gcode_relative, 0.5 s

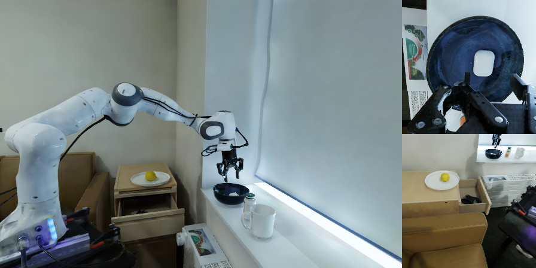R 714 -320 340, 12 -7 -99, 85 -51 14, 60. Camera -207 -846 709, 78 61 -13, 62 -79 0

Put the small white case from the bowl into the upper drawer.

G91 G1 X0.0 Y-0.2 Z-1.0 A0.0 B0.0 C0.0 S59.6
